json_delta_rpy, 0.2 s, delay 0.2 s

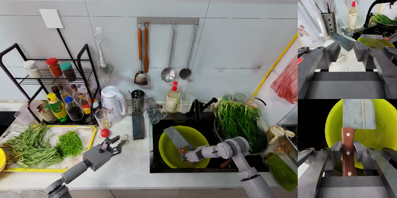R 474 -226 192, 36 19 -91, 47 -88 0, 26. L 510 148 293, 75 -56 -35, -60 -80 0, 34. Base. Camera 102 0 1016, 72 -1 -70, 0 -100 1

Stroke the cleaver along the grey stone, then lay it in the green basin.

{"right": {"position": {"x": -1.5, "y": -3.0, "z": -8.6}, "rotation": {"roll": -0.4, "pitch": 1.6, "yaw": -2.6}, "grip": 0.00}, "left": {"position": {"x": -0.2, "y": -0.3, "z": 0.0}, "grip": 0.48}}
